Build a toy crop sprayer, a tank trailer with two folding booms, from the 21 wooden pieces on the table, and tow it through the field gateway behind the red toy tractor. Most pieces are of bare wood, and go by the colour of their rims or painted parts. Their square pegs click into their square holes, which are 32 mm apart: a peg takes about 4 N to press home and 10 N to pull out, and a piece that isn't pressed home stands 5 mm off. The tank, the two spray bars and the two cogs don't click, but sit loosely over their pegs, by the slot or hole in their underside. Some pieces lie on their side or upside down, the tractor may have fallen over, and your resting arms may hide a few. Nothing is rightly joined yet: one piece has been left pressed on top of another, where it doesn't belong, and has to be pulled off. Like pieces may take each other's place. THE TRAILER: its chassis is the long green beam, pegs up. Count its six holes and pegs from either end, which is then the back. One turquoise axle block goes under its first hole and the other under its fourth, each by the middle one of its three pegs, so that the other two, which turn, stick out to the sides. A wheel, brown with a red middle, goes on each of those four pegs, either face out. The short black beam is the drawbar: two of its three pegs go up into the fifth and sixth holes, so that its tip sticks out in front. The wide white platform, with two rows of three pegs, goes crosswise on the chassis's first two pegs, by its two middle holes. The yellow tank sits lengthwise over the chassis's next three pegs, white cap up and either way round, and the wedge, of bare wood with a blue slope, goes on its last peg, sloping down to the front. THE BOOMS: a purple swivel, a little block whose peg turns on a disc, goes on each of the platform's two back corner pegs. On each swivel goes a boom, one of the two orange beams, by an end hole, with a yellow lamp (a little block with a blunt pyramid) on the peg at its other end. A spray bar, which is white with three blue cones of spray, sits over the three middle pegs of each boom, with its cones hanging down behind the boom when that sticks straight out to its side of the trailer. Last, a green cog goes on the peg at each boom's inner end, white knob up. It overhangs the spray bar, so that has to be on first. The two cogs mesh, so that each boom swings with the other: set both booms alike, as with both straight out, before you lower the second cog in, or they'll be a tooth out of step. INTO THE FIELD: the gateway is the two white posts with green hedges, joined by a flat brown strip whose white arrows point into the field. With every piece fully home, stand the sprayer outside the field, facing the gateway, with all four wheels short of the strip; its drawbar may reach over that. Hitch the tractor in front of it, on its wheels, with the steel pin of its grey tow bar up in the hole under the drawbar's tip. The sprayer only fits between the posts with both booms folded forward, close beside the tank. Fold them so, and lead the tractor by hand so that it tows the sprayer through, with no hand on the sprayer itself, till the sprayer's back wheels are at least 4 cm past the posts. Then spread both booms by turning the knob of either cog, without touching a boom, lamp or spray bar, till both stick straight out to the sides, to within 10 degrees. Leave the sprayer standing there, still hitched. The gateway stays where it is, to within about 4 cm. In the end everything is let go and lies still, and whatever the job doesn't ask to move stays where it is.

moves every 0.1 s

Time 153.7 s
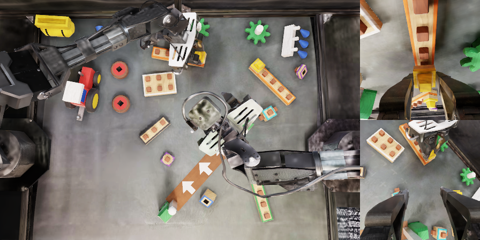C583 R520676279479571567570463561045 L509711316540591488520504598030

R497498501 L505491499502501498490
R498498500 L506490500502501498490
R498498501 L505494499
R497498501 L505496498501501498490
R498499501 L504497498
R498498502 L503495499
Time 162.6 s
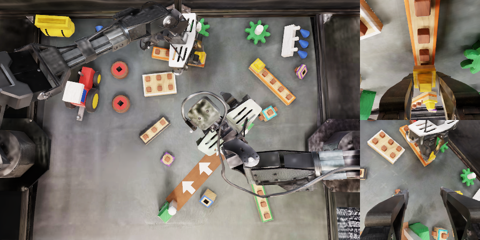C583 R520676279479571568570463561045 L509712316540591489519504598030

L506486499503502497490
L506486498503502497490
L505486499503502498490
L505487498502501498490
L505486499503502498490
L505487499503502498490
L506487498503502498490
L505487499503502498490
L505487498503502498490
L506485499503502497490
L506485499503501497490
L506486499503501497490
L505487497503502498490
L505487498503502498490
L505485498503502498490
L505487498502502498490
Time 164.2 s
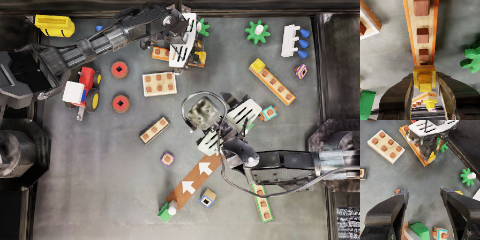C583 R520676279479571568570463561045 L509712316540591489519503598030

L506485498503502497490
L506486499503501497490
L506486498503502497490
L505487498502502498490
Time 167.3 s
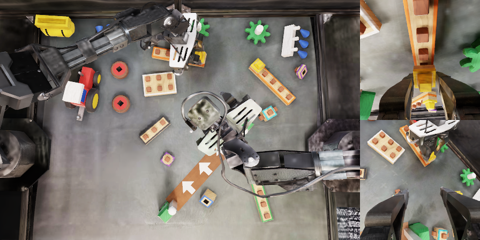C583 R520676279479571568570463561045 L509711316540591490519502598030

L507482500503502497490
L506481501503501497490
L507482500503501497490
L507482501503502497490
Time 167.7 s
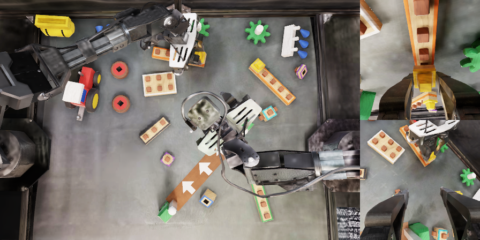C583 R520676279479571568570463561045 L509711316540591490519503598030

L507482501503501496490
L507483500503501497490
L506483502504501497490
L506483501504501497490
L506483500503501497490
L506484500503501497490
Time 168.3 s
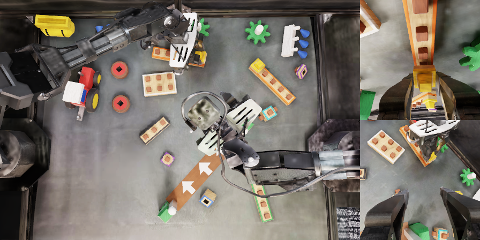C583 R520676279479571568570463561045 L509711316540591490519502598030

L507483500503501497490
L506483500503502497490
L505483500503501497490
L506484501503501497490
L506482501503501497490
L506483500503501497490
L504486501503501497490
L502487501502501497490
L501488501502501497490
L502486501502501497490
L502486502502501497490
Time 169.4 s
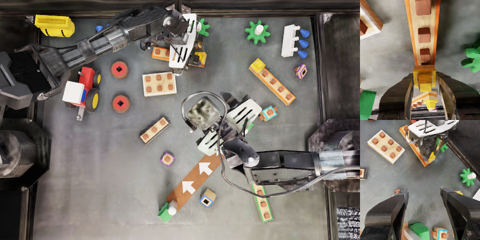C583 R520676279479571568570463561045 L509712316540591489519503598030

L503486501502501498490
L502487502503501498490
L503486501503501498490
L503486502503501498490
L503485502503501498490
L504486502503501498490
L504485502503501497490
L504486502503501497490
L503485502503501497490
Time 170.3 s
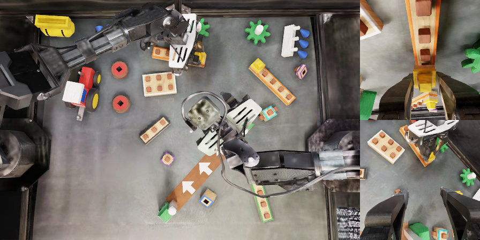C583 R520676279479571568570463561045 L509712316540591489519503598030

L503486501503501498490
L503486501503501498490
L503486502503501498490
L504485502502501497490
L503485503503501498490
L503486502503501498490
L503486503503501497490
L505484501503501497490
L503486502503501498490
L504485501503501498490
L504486502503501497490
L504485502503501497490
L504484501503501497490
L503485502503501498490
L504485501503501498490
L503486502502501498490
L504485502502501498490
L504485503503501497490
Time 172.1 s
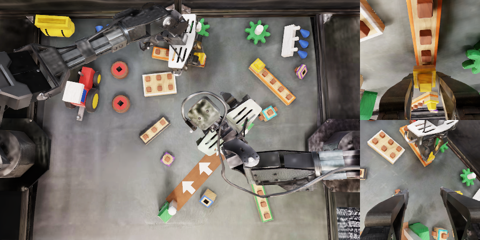C583 R520676279479571568570463561045 L509712316540591489520504598030

L505485503503501497490
L505485503503500497490
L504486502503501497490
L504485503503501497490
L504487502503501498490
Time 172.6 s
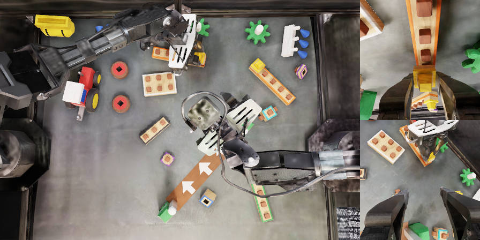C583 R520676279479571568570463561045 L509712316540591489519503598030

L504485503503501497490
L504486502503501497490
L503486503503501498490
L503486501503501498490
L503486503503501498490
L504486502503501497490
L505483503503501497490
L505480504503500497490
L506480504503500497490
L505481505504500497490
L507482505504501497490
L508485505504501498490
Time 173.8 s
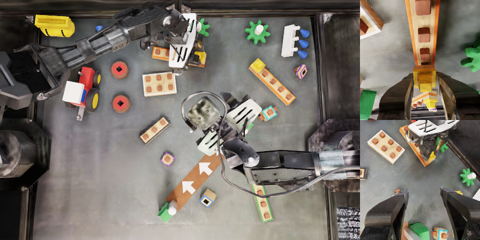C583 R520676279479571568570463561045 L509711316540591490519503598030

L508487502503501498490
L506490503503500498490
L505491502502501498490
L505492501
L506492501502501498490
L506492500503501498490
L506490501503501498490
L505491503503501498490
L505490502502501498490
L504491502
L505490502503501498490
L504492501502501498490
L505491501502501498490
L504491501502501498490
L505490502503501498490
L504492502503501498490
L505490502503501498490
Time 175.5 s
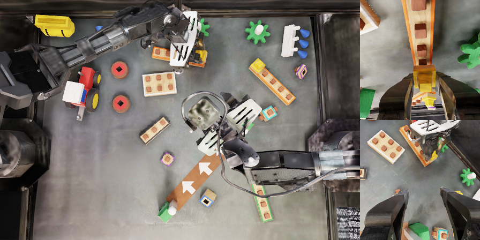C583 R520676279479571568570463561045 L510710317541591490519502598030

L504492502
L504492501
L504491502502501498490
L504491501
L504492501
L504491501503501498490
L503494500502501499490
L503496497501500499490
L501497497
L501497498500500499490
L502496499
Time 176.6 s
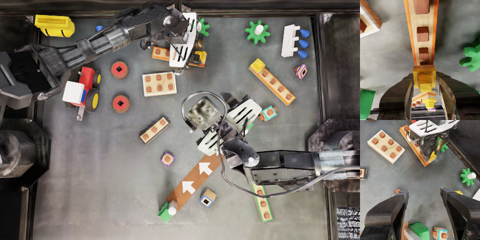C583 R520676279479571568570463561045 L509711316540591490518503598030

L503496498
L502496499
L502496499
L502495500
L502495500
L502496500
L503494500
L502495499
L503494501
L502495499
L503495499
L503495498
L502495500
L502494500
L503495499
L502495500
L503494500
L502496500
L502496499
L502496499
L502494500
L502494499
L502495499
L502496499
L502495500
L502494500
L502496499
L502496499
L502495500
L502496499
L501498500
L501500503502502499490
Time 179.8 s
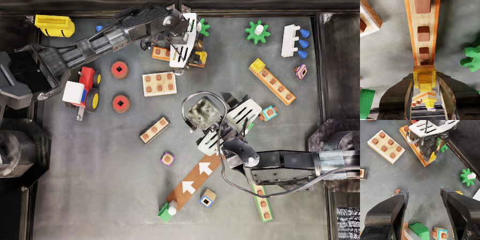C583 R520676279479571568570463561045 L510711316541591490518503598030

L501502502
L500506501
L500505500
L500504499
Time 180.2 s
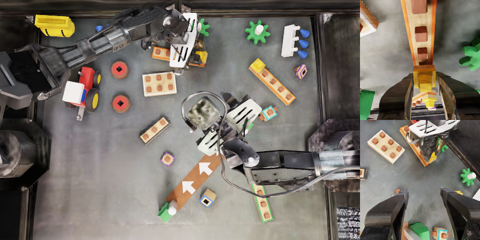C583 R520676279479571568570463561045 L510711317542590490519502598030

L499502501
L499503500
L495511500500501502490
L491518502501502504490
L487525502502502507490
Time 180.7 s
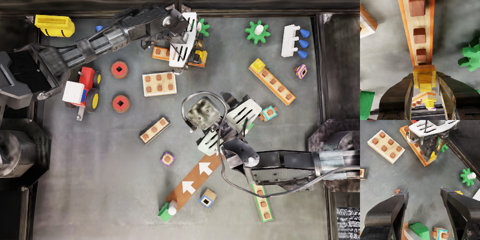C583 R520676279479571568570463561045 L509712317541591491520501598030

L484534501502503509490
L488530497501502507490
L490525497500501506490
L491525495499502506490
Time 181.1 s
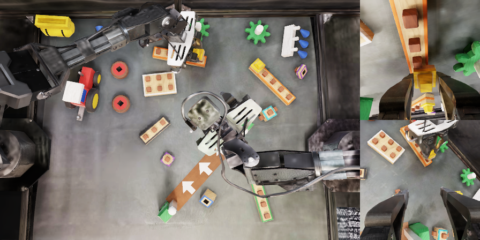C583 R520676279479571568570463561045 L508713319540592493520498598030

L491525494499502505490
L491525495499502506490
L500509495498500501490
L510491494497499496490
L510493494497499496490
L507496495
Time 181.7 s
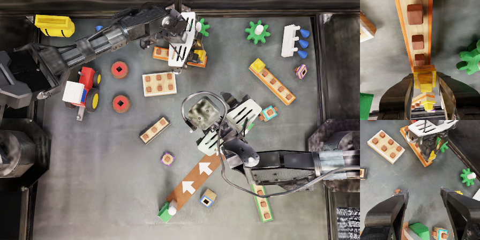C583 R520676279479571568570463561045 L509712318541591491519501598030

L505498497
L503498498
L503498498
L503499500
L503498500
L503498499
L504498498
L504498499
L503498499
L503499499
L504497499
L503498499
L503499498
L503498500
L503493497500500500490
L503487494499500501490
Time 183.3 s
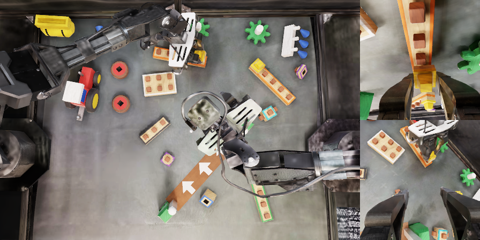C583 R520676279479571568570463561045 L509712317541591490519502598030

L503486495
L504487497
L505487501
L504489502
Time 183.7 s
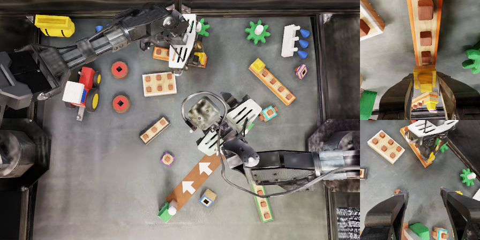C583 R520676279479571568570463561045 L509712316540591489519504598030

L506487502502500497490
L505489501
L504490501
L505488501
L504488501
L505488501
L504490501
L504489501
L504489501
L505488501
L504489501
L504489501
L504488502
L504490501
L505488500
L504489502
L504489501
L505488501
L505489500
L504489502
L505489500
L505487500
L504485501
L504484501
L505484501
L506487502501501497490
L507489503501503497490
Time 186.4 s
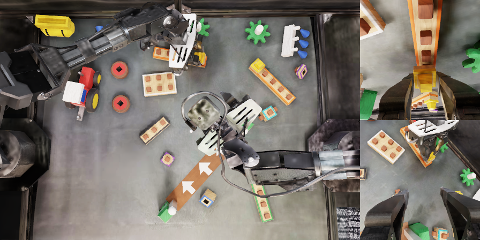C583 R520676279479571568570463561045 L509711316540591488520504598030

L506491505502503497490
L506496504501503497490
L505500503501503498490
L504499502
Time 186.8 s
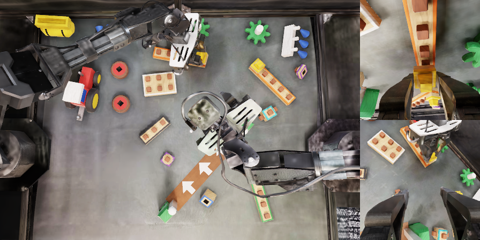C583 R520676279479571568570463561045 L510711315541590487523503597030

L504497503
L503497505
L503497503
L502497503
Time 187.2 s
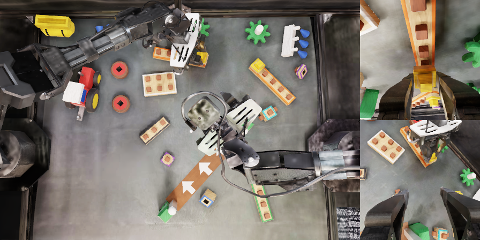C583 R520676279479571568570463561045 L511711316541590487524503597030

L502497503
L501497504
L502497504
L501497503
L502496503
L502495504
L503495504
L502496504
L502496504
L501498504
L499502503
L497504503500500500490
L498502502
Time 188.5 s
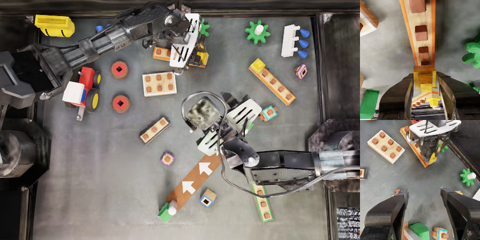C583 R520676279479571568570463561045 L511711316541590488524502597030

L498502502
L498501502
L498500503
L498500501
L498501502
L499499502
L499501503
hold
L499500503
L499500503
L499500503
L499500503
L499500502
L499500502
L499500503
hold
L499499502
L499500502
L499499503
L499500503
L499500502
L498500503
L499501502
L499499503
L499500502
L499501502
L499499502
L500495503
L502492505501500498490
L502492506
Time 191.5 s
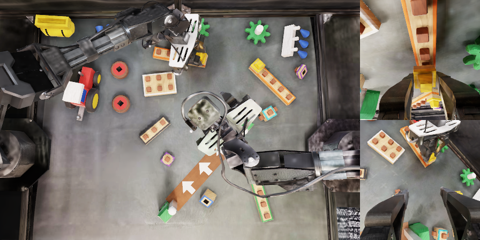C583 R520676279479571568570463561045 L510711316541590487524503597030

L502491506
L501494505501500499490
L501495506501500500490
L500497506
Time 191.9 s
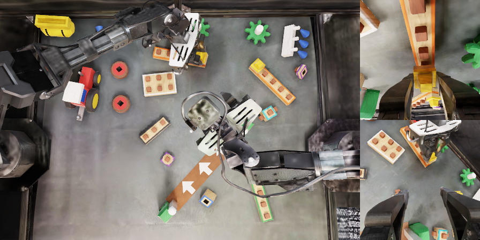C583 R520676279479571568570463561045 L510711316541590487524503597030

L501496506
L502496506
L501497506
L502497504
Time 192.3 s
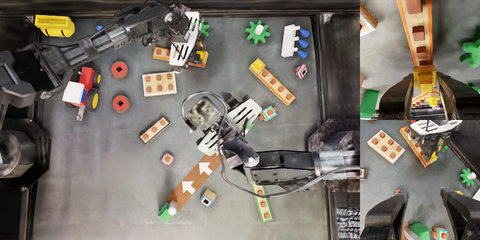C583 R520676279479571568570463561045 L510711316541590487524503597030

L501498502
L501498502
L501498503
L501498502
L500499503
L501498502
hold
L501498502
L501498502
L501497502
L501498502
L500497503
L501498503
L501497502
L500500502
L501499502
L501497502
L500499503
L501499502
hold
L501498502
hold
L500499502
L500498503
hold
L500499502
L500498502
L500500499
L499504497499499501490
L499505494498500501490
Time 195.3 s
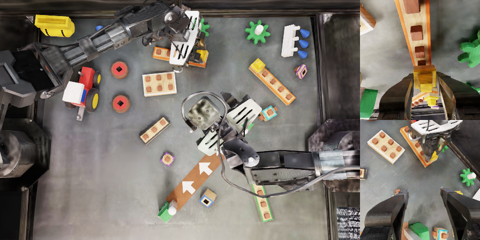C583 R520676279479571568570463561045 L511710317541590488524502597030

L499505493
L499506493
L499505494
L499504495
L499505495
L498505497
L499506494
L499505495
L499504495
L499503495
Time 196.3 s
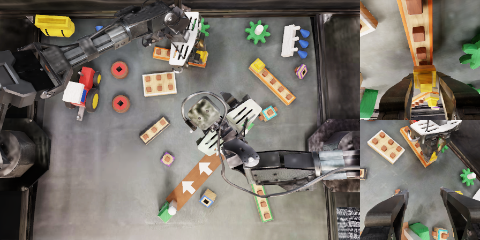C583 R520676279479571568570463561045 L510711317541590487523504597030

L499503496
L499502497
L500503496
L500503497
L500502496
L500502498
L500502497
L500502497
L500502497
L499502498
L500502498
L500502498
L500503497
L500502498
L500502496
L500502497
L500502497
L501501496
L500502496
L499502498
L500502497
L500503497
L500502498
L500502497
L500502497
L500503497
L500503496
L500501497
L500502496
L499503497
L499503498
L501499497
L501497497501501500490
L502497496
L501498496
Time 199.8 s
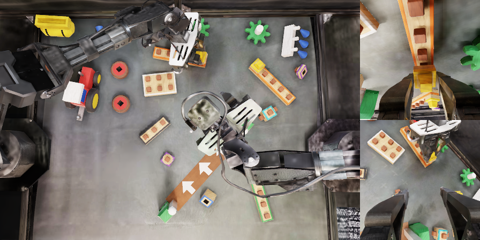C583 R520676279479571568570463561045 L510711316540590487524504597030

L501498496
L502497495
L502498495
L501498496
L502498495
L501497497
L500497498
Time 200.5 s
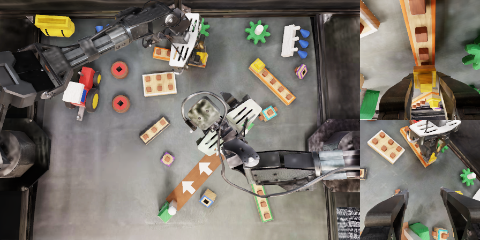C583 R520676279479571568570463561045 L510711316540591487524504597030

L500497498
L500498499
L500498499
L500498498
L500498498
L501496498
L501497499
L501497499
L500498498
L500497499
L500498499
L501497499
L500497500
L501497498
L500498498
L501496499
L500498499
L500498499
L501497498
L500498499
L500497500
L500499502
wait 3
L500497501
L500498501
L501497502
L500497501
L500498502
L501497501
L500498502
L500499502
L500497502
L501498502
L500498503
L501498501
L501498502
L501498501
L501498502
L501498502
hold
L501497501
L501497501
L501498501
L501496501
L501498502
L501498502
L501497501
hold
L501498501
L500497502
L500498502
L501498504501500498490
L503498505
L503498503
L501499502
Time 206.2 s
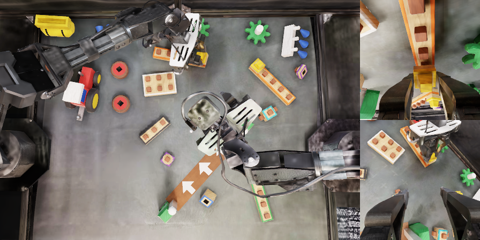C583 R520676279479571568570463561045 L511711316541590487525503597030

L501498502
L501500503
L502499503
L501499503
L502499502
L502499502
L501498503
L502499502
L501498503
L502499503
L501500503
L502499502
L501498503
L501499503
L502498503
L501498503
L502499502
L502498503
L502499502
L502499502
L501499502
L502498503
L501498503
L502498502
L501499503
L501499503
L501500502
L501500503
L501499502
L501499502
L501500503
L501499503
L501500504
L500500503500499500490
L500501505
L500500505
L500501503
L500501504
L500501503
L501500504
L500501504
L500502503
L500502504
L501501503
L500502504
L500501504
L500501504
L500498504
L501493504
L501494504
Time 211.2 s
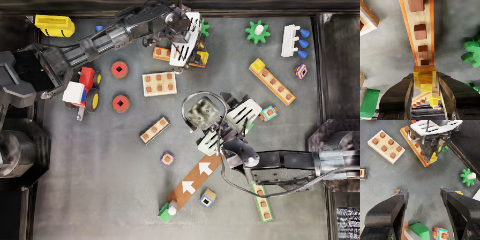C583 R520676279479571568570463561045 L511710316540590487525503597030

L501496504
L500499505
L498503504500499501490
L499501504
L499501505
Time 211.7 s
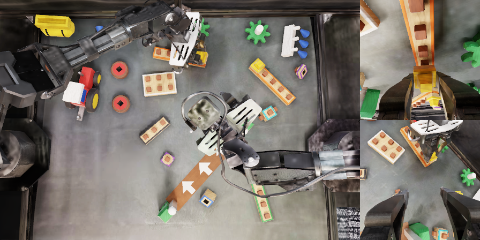C583 R520676279479571568570463561045 L510710316540591487525504597030

L500501505
L501501504
L500501505
L500502504
L500502503
L499503503
L499503504
L499502504
L499502505
L500500504
L499503503
L500502503
L501501504
L499503504
L499492504
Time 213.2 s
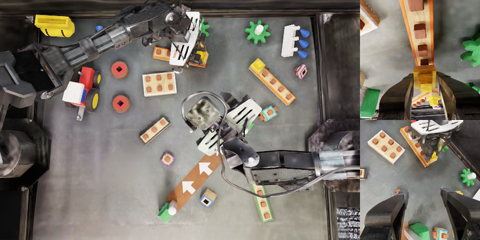C583 R520676279479571568570463561045 L510710316540591486525504597030

L500483502500500499490
L500476502
L500472502
L501476504502499497490
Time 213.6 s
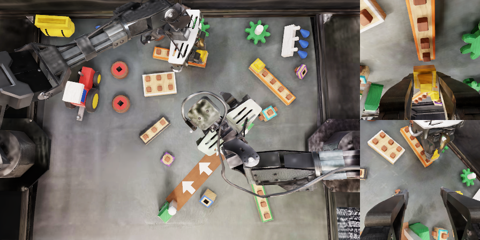C583 R520676279479571568570463561045 L510705315539591485526504597030

L501485503
L501492504
L500495504
L500495504
L500496503
L500496503
L500495503
L500496502
L500494503
L500496503
L499495504
L500495503
L500495502
L500495503
L500496503
L500495502
L500496502
L500495503
L499496503
L500496502
L500496503
L500495503
L500496502
L500494503
L499496503
L500495502
L500495502
L500497502
L499497503
L500496503
L500497502
L499497503
L499497502
L500497503
L500496502
L499497502
L499504501499499501490
L499509500
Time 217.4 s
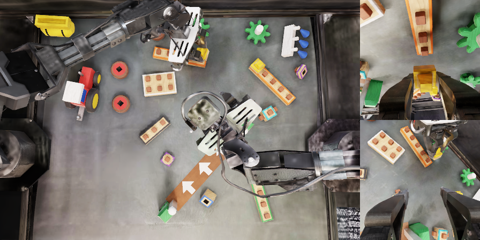C583 R520676279479571568570463561045 L510703316541590487525503597030

L497513501
L498516500498499501490
L498517500
L499518500
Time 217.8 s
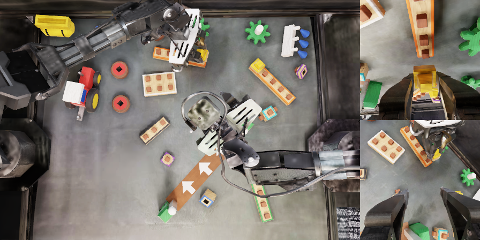C583 R520676279479571568570463561045 L510705315541590486524504597030

L497516501
L497516501
L497517500
L497519501
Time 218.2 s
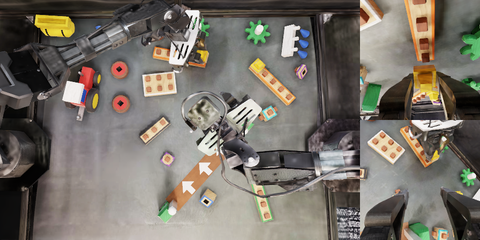C583 R520676279479571568570463561045 L510707315541590486524504597030

L497515501
L497512502
L497512501498500503490
L498511501
